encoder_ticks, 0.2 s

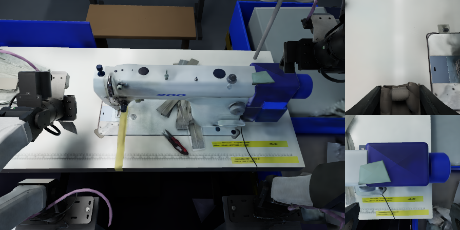R joints -14 75 91 -79 -5 -12, 276 -337 318, 47 -2 -88, -1 -100 2, 90. L joints 0 59 29 -18 0 0, 286 283 125, 67 -1 -75, -1 -100 0, 36. Camera -134 -1 758, 52 -4 -85, -2 -100 4
1891,2902,3088,1149,1990,1911,90,2044,2714,2374,1840,2048,2048,36

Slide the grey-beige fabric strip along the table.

1891,2902,3088,1149,1990,1911,90,2044,2801,2344,1968,2048,2049,32
